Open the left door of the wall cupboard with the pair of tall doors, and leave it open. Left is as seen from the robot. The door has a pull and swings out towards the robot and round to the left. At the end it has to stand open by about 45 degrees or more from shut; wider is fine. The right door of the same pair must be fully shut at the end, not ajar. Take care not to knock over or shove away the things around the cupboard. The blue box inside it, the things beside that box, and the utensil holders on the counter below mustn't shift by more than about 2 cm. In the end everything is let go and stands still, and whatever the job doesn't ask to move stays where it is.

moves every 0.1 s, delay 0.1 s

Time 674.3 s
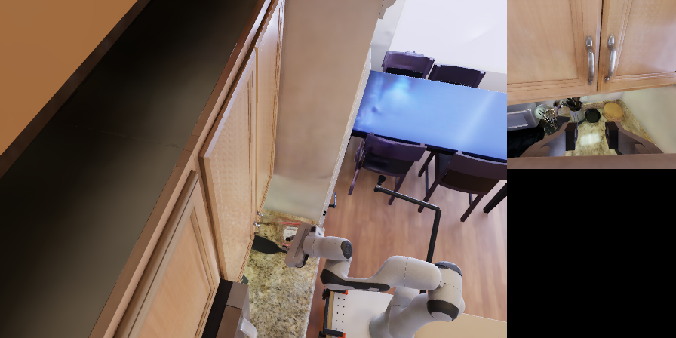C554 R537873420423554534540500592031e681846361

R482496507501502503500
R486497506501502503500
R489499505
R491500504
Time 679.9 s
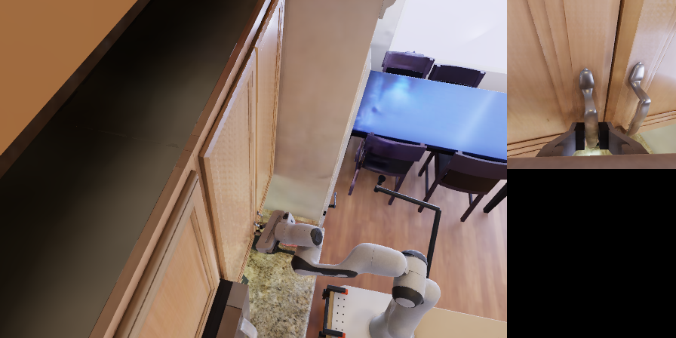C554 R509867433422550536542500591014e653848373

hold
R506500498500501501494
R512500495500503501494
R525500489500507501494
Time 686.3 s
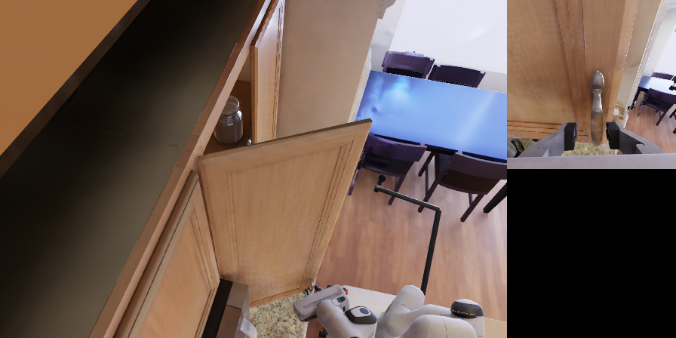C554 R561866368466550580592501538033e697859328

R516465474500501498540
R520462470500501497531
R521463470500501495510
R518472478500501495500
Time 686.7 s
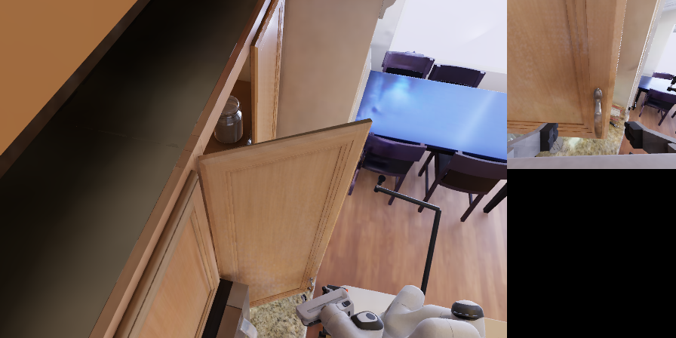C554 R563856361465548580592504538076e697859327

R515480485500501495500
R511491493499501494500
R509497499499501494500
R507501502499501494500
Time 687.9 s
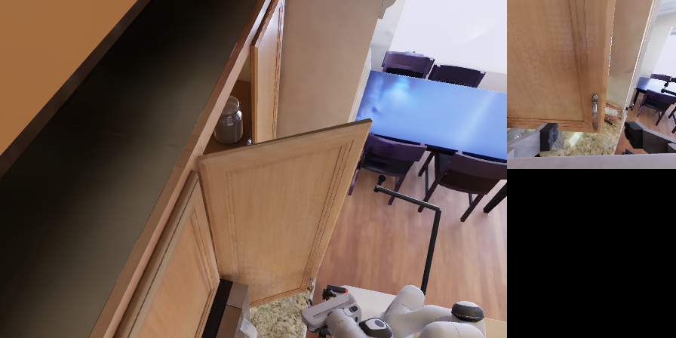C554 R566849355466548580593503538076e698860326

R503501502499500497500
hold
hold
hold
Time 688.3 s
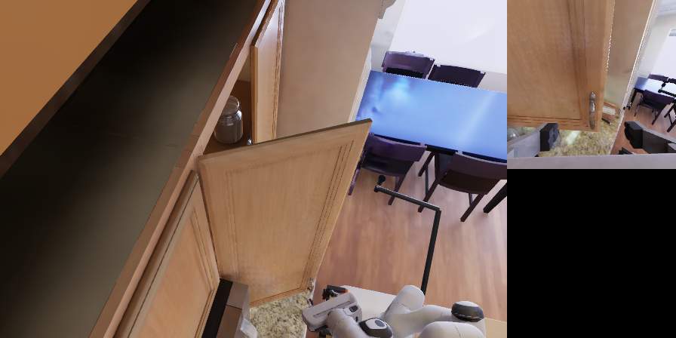C554 R567850356467550580593500537076e697860327

hold
hold
hold
hold
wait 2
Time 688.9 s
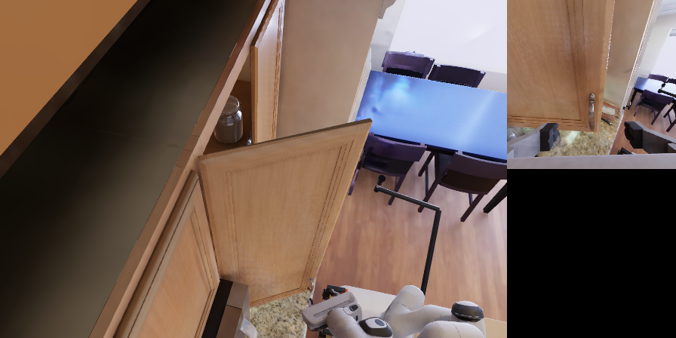C554 R567850356468550580593500537076e697860327

hold
hold
hold
hold
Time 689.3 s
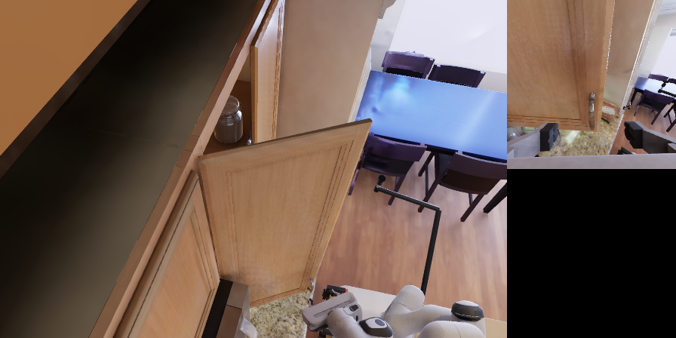C554 R567850356467550580593500538076e697860327

done
